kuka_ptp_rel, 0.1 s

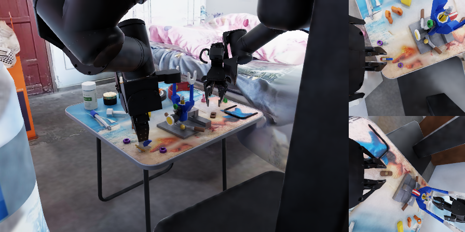R joints -39 -24 67 -30 -2 -48 75, 359 -166 42, -40 54 -74, 80 59 0, 33. L joints -21 54 -66 -114 -30 34 -67, 307 201 55, -3 -10 -99, -93 36 -1, 24. Camera -349 657 461, 69 -61 -40, -66 -75 0

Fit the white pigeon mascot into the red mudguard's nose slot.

R: PTP_REL {A1 0.16, A2 -0.11, A3 0.06, A4 -0.39, A5 0.24, A6 0.04, A7 -0.49}
R: GRIP(33.5)
L: PTP_REL {A1 0.11, A2 -0.18, A3 -0.10, A4 0.44, A5 -0.01, A6 -0.22, A7 0.32}
L: GRIP(24.2)
